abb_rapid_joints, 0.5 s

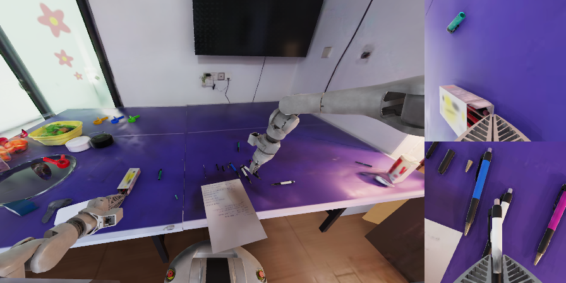R joints 26 -43 -113 -83 103 -58 -5, 445 -192 62, 19 13 -97, 57 -82 0, 9. L joints 128 60 -16 -117 29 17 -1, 314 449 16, 85 3 -53, -53 -2 -85, 0. Base. Camera -113 27 610, 84 0 -55, 0 -100 1
T_ROB_R: MoveAbsJ [26.5,-42.8,-113.1,-82.7,102.8,-58.4,-5.3], vmax, fine, tool0;
T_ROB_R: g_MoveTo 8.9;
T_ROB_L: MoveAbsJ [127.8,59.7,-16.4,-117.1,28.9,17.1,-1.4], vmax, fine, tool0;
T_ROB_L: g_MoveTo 0.0;
Set_base [0.0,0.0,0.0];

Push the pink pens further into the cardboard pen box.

T_ROB_R: MoveAbsJ [26.0,-44.8,-110.8,-95.4,110.7,-57.3,-18.3], vmax, fine, tool0;
T_ROB_R: g_MoveTo 0.0;
T_ROB_L: MoveAbsJ [122.6,61.5,-13.8,-115.5,27.6,17.6,-3.0], vmax, fine, tool0;
Set_base [-0.2,0.1,0.0];
